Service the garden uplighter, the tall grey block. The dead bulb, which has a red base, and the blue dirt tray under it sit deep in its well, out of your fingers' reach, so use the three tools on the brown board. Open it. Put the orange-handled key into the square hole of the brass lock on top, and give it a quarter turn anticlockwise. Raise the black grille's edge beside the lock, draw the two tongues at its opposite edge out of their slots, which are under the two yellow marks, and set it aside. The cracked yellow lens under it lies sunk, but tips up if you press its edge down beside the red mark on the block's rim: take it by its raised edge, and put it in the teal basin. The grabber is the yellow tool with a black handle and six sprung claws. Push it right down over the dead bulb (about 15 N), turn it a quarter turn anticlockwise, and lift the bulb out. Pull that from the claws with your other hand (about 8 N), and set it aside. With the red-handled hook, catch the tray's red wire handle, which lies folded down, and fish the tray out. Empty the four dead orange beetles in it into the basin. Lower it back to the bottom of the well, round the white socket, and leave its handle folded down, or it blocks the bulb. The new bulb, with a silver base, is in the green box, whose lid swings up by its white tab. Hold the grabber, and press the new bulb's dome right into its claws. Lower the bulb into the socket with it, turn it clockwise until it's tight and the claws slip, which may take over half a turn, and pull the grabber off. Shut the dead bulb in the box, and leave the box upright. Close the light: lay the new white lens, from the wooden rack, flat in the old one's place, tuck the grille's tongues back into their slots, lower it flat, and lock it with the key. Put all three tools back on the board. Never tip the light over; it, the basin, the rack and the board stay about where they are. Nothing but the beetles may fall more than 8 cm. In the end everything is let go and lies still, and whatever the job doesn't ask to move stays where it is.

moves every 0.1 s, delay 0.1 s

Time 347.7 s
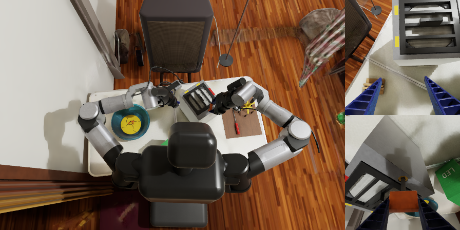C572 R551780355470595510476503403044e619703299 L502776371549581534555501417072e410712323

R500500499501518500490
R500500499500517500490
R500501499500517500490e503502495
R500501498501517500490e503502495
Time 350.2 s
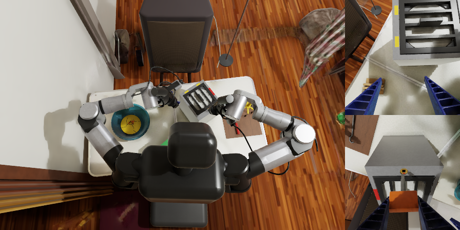C572 R554770354489596526419506442044e620700296 L502776371549581534555501417072e410712323

R529511498496486493490
R532516498496485493490
R532519498497485493490
R531520498498486493490
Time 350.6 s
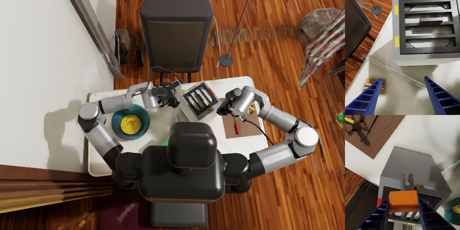C572 R566775353494598519436511424044e622699293 L502776371549581534555501417072e410712323

R520513499499492496490
R520514499499492495490
R526519499499487493490
R520515498499492496490
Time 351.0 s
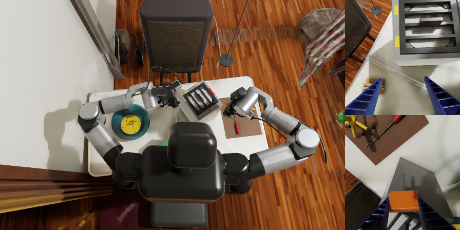C572 R575781352499599517452514414044e623700290 L502776371549581534555501417072e410712323

R519515499500492495490
R525519499500487493490
R518515497499492495490
R519514498500492495490
